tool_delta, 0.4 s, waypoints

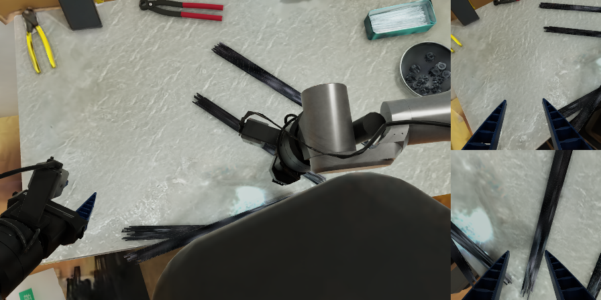R 120 821 165, -12 99 5, 36 0 93, 52. L -263 708 84, 23 76 60, 92 3 -39, 52. Camera 877, 0 97 22, 100 0 0

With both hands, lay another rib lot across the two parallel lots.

R479464494504493460501 L440567514470482537499
